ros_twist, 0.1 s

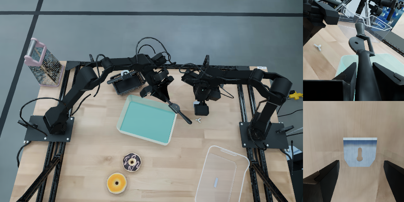R 149 -200 30, -2 0 -100, -100 0 2, 53. L 130 -40 104, -79 -58 -20, -61 69 40, 18. Camera -298 21 1029, 41 1 -91, 3 -100 1

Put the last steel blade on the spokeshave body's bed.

right_twist: {linear: {x: -0.007, y: 0.003, z: -0.038}, angular: {x: -0.03, y: -0.04, z: 0.04}}
right_gripper: {position: 0.056}
left_twist: {linear: {x: 0.000, y: 0.000, z: 0.000}, angular: {x: 0.00, y: 0.00, z: 0.00}}
left_gripper: {position: 0.000}
